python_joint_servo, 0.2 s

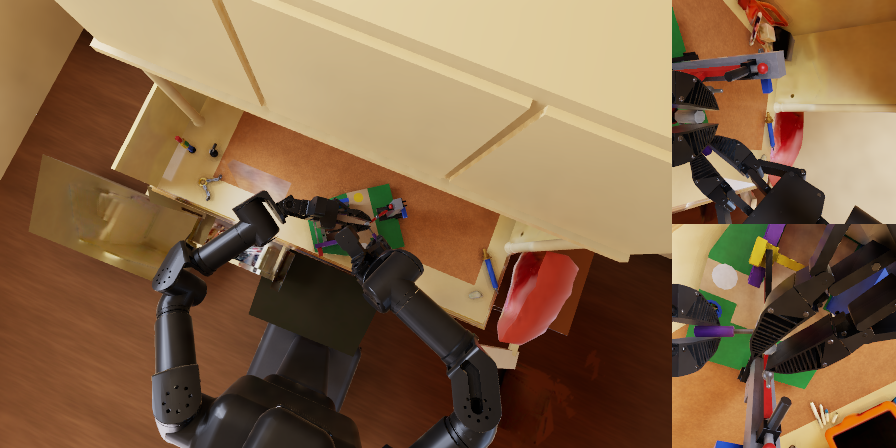R joints 70 -160 -72 -93 -118 64 -37, 519 -50 128, 47 -2 -88, 76 -49 42, 10. L joints -52 39 -52 -86 45 16 -45, 553 5 161, 20 -94 -27, -98 -21 0, 12. Camera 413 46 1126, 11 4 -99, 38 -93 0
right.servo_j([1.219, -2.793, -1.260, -1.620, -2.052, 1.124, -0.653])
right.gripper.move(0.010)
left.servo_j([-0.905, 0.680, -0.908, -1.501, 0.793, 0.277, -0.786])
left.gripper.move(0.012)

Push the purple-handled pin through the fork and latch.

right.servo_j([1.228, -2.794, -1.274, -1.613, -2.048, 1.144, -0.656])
right.gripper.move(0.000)
left.gripper.move(0.000)
